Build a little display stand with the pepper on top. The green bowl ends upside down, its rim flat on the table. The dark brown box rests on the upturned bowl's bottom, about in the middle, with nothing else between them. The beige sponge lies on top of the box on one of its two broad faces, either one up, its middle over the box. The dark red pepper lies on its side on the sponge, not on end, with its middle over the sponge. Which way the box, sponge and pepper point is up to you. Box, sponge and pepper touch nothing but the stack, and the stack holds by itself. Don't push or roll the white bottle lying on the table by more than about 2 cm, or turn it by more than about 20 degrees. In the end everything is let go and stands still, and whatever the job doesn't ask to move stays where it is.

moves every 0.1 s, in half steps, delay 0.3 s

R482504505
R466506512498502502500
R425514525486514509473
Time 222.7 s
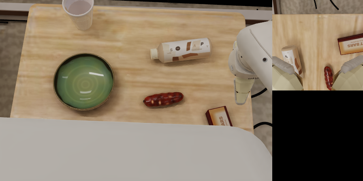C570 R565721343507598519497519402147e569619243

R394522535477526517473
R376528544471532523460
R378528540465538524469
R378530542463538526460
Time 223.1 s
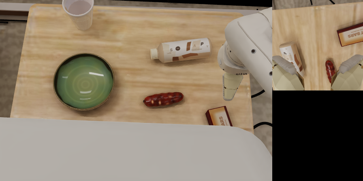C570 R555723346504599512487512402129e567621251

R376530544463538528468
R380532542461540526463
R378532540461540526476e453558602
R378532540463540526489e452558592
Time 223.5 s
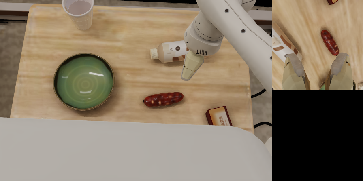C570 R530727353485598488460483410075e562631275

R384530541463540524500
R383544529463538526500
R387556521463538526500
R406562506473530519500
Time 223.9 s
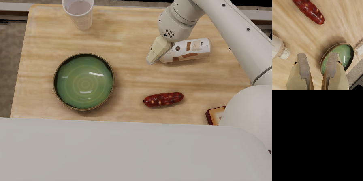C570 R504732361459587471441451436045e555645294

R428564495483518513500e487542525
R455546488490508506500e491520514
R477536489
R490516496
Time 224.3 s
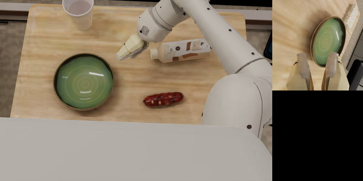C570 R482742364438571466439430464045e551659303

R494506498
hold
hold
hold
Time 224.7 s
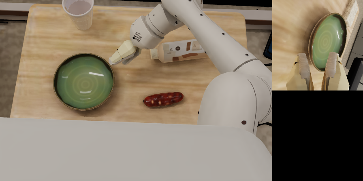C570 R478747363437569466439428467045e550661305

R496510498
R492518498
R482536493
R471548489
R467550482
R465546480
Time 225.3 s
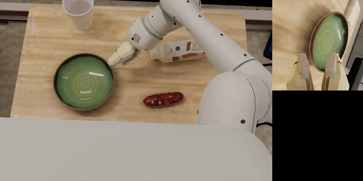C570 R476750363437569466439428468045e549663306

R471536481498500500490
R475530485498500500490
R484520491500500500486
R490514490500498500491
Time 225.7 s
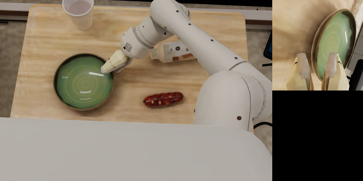C570 R470759360437569466439428468043e548666307

R496508496500498500468
R498506498500500500472
R498500498500500500480
R500500500500500500480
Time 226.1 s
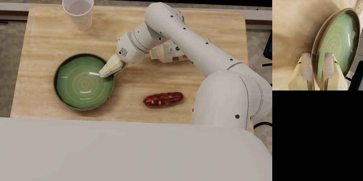C570 R467763358437569466438428468024e548668308

R500500500500500500480
hold
R500490500
R500480500
R500450500502500498490
R500424502504500494490
R500426506508498492490
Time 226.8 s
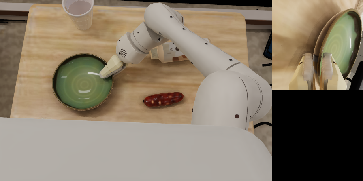C570 R467763358437570465438428468021e547667308

R498444504510498490490
R496468502506498494490
R496480502
R498490502
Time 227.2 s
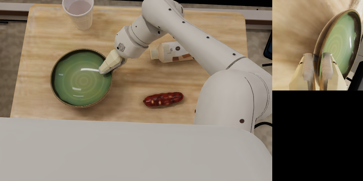C570 R468753358441574467434433466021e547659306

R500490502
R500492502
R500492502
R500492502
R500492502
R500492502
R500492502
R498494502
R498496502
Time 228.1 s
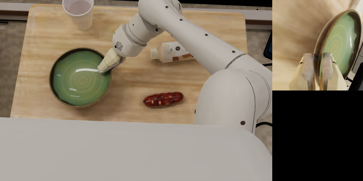C570 R467751358443576468433435464021e547656305

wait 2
R498484502504498494490
R498470502509496486490
R496452500519486471490
R494440502526478461490
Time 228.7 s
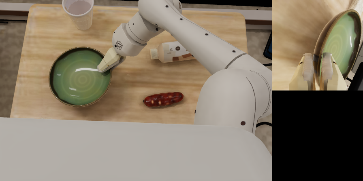C570 R467750358444576468433435464021e546654305

R484432505530470461490
R480436507530464463490
R478444505531456469490
R476448505531448473490
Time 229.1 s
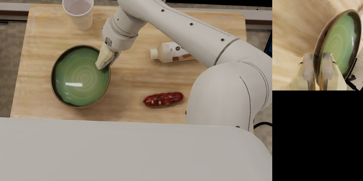C570 R467741359465590475426457448021e539640303

R476452505529444479490
R472454507527442483490
R470458507529440487490
R466460508530438491490
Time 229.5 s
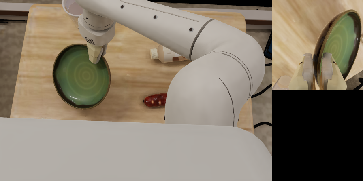C570 R465731360490599487439484422020e528627301

R464464508530438495490
R464468508530438499490
R468472507530440503490
R472476509532444505490
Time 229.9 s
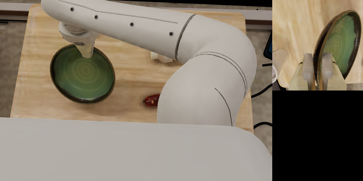C570 R459722363502600509485510402020e523618297

R476482509534446508490
R476484507533446513490
R480488507533452515490
R480490507533454518490
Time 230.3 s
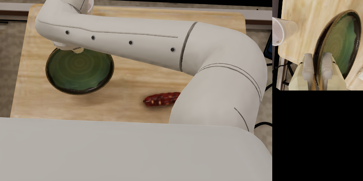C570 R451717365490595531528532410020e527614290

R480494505531456525490
R484500507531462529490
R486506507532468533490
R484506505530472535490
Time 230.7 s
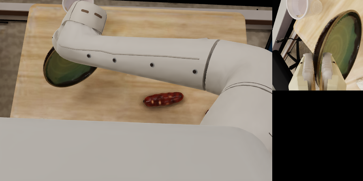C570 R444714367463582544552557437020e536614283

R486510503528478537482
R484512503526484541483
R488516499522490539484
R490514500520494539485
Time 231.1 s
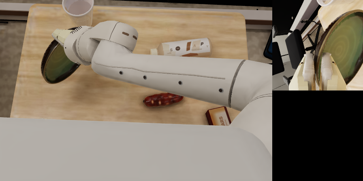C570 R438713369435558549547582466017e547622281

R490508504518498541485
R488510505518500539490
R490508502513502531490
R494506500509502524490e524620493
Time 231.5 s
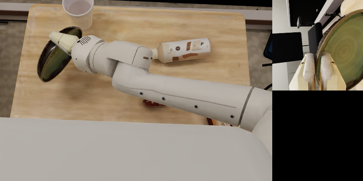C570 R434714369419529551526596486015e562649284

R496498498507500514490
R498494498502500506490
R498490500
R498490500
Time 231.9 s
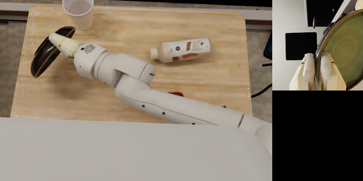C570 R433717370416510553508600494015e570677284

R498492498
R498492498
R498492498
R498492498
R498492498
R498492498
R498494498
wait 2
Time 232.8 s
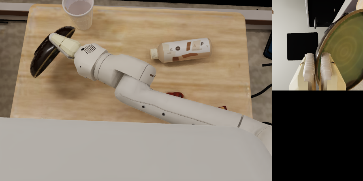C570 R433716370416509553507600495015e571679284

hold
R510510492
R521520485
R549538472498500496490
R568550463496500492490
R578552458494502490490
